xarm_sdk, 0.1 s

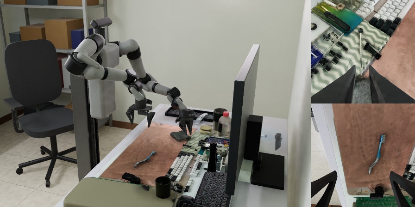R 301 -184 173, -1 -2 -100, 100 1 -1, 89. L 494 35 58, 40 -57 -71, -81 -59 2, 23. Camera 936 -1643 863, -33 88 -34, 93 35 0
right.set_servo_cartesian([300.9, -184.4, 173.5, -179.2, 1.2, 90.4])
right.set_gripper_position(844)
left.set_servo_cartesian([493.6, 34.9, 57.6, 178.5, -44.4, -52.6])
left.set_gripper_position(213)

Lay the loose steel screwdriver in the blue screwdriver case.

left.set_servo_cartesian([501.0, 29.6, 53.7, 179.8, -44.8, -52.9])
left.set_gripper_position(208)
